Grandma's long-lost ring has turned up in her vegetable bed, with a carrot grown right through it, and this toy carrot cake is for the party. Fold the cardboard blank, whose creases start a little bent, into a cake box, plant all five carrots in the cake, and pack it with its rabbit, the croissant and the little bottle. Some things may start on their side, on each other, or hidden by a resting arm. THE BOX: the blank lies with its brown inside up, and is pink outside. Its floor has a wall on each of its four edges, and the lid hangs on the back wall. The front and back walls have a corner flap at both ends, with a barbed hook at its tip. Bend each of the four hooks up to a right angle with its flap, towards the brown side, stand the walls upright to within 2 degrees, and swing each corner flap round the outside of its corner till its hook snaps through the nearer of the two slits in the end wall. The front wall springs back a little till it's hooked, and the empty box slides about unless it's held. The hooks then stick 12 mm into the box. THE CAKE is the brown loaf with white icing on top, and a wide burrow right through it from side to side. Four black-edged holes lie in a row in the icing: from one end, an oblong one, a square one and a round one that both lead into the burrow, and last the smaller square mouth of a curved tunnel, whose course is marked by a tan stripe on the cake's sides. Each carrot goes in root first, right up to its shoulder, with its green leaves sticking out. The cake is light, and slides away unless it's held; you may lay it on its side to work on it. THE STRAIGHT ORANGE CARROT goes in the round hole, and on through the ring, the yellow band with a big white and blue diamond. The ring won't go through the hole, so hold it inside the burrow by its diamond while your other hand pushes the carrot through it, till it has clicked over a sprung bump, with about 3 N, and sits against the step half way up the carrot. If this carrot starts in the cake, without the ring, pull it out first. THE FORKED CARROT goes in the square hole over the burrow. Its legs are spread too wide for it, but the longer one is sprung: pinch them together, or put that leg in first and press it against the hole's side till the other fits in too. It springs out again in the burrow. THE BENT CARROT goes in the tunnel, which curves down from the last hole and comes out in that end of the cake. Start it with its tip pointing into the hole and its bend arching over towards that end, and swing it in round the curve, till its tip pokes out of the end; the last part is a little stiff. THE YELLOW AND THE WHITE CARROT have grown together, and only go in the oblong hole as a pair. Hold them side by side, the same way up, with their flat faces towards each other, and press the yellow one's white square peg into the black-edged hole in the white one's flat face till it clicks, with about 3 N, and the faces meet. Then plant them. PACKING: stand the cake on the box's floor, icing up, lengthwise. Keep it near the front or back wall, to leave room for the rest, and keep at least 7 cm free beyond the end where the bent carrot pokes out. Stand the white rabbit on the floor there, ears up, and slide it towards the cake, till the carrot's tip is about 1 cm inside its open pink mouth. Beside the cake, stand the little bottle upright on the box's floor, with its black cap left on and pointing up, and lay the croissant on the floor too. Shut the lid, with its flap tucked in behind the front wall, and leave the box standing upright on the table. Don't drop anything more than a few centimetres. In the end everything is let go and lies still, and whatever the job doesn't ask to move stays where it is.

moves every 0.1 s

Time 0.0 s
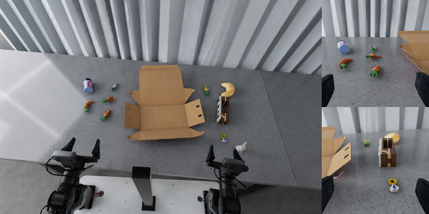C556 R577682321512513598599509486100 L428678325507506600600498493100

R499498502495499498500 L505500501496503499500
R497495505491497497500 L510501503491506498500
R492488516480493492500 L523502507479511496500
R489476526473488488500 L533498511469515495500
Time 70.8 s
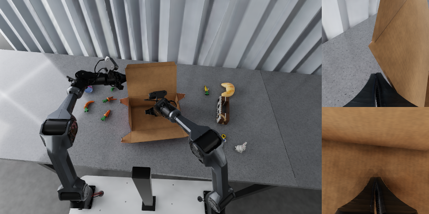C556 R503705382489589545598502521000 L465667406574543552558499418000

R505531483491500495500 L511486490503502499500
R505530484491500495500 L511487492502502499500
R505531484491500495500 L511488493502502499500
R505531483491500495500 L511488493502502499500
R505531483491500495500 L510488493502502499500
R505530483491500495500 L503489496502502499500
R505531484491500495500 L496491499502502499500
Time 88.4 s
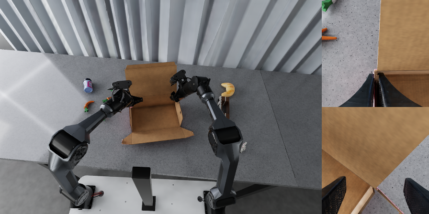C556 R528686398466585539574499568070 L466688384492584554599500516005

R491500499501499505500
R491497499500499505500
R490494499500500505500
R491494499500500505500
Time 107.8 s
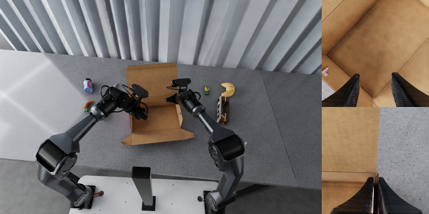C556 R530686393493579561599499513005 L482677360525592532578501437039

L511505491498506498500
L511504491498505498500
L511504492498505498500
L511504492498505498500
L511504492498505498500
L511504492498505498500
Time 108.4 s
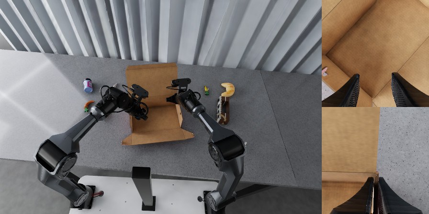C556 R530686393493579561599499513005 L483677359525592531578500437039

L511504492498505498500
L509504493498504499500
L507503494499503500500
L504503497
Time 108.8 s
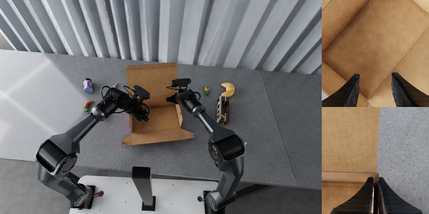C556 R530686393493579561599499513005 L485677358527592530576499435039

L502503498
L501502499
L501502499
L501502499
L501502499
L501502499
L501502499
L501502499
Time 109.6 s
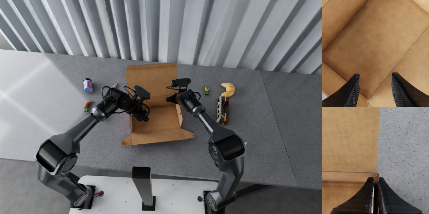C556 R530686393493579561599499513005 L485677358527592529575499434039

L514506481500516497500
L526510464501532494500
L534511453505542492500
L536508450508544489500
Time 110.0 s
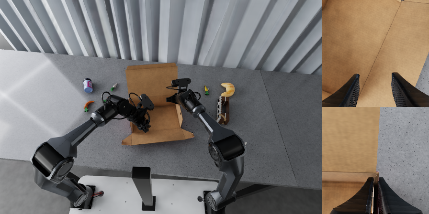C556 R530686393493579561599499513005 L491682347540590519549496413039

L531505457509537488500
L526503464509531488500
L518512476506520491500
L513521485503513493500
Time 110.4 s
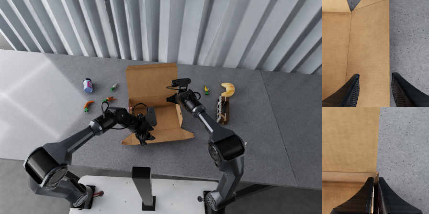C556 R530686393493579561599499513005 L497685336555583511517502401039

L508521492500506495500
L506517495498502497500
L505511497497500498500
L504507497496500499500
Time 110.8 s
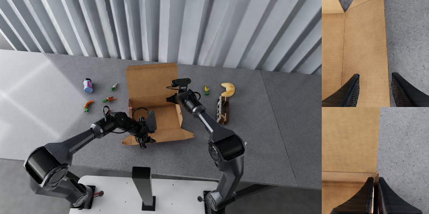C556 R530686393493579561599499513005 L498689335557581512513505401039

L504505496496500499500
L504505496495500499500
L504505496495500499500
L503504496495500499500
L503504495495499499500
L503504495495499499500
L503504496495499499500
L503503496495499499500
L504503496495499499500
L504503495495499499500
L503503495495499499500
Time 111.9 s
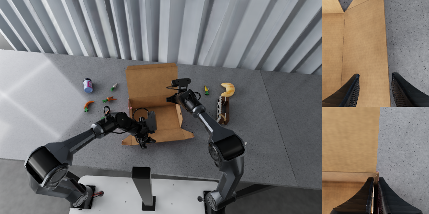C556 R530686393493579561599499513005 L499690335557581511513505401039

L503503496495500499500
L503503496495500499500
L503503496495499499500
L503503496495500499500
L503503496495500499500
L503503496495500499500
L503503496495500499500
L503503496495500499500
L502502496496500499500
L502501497
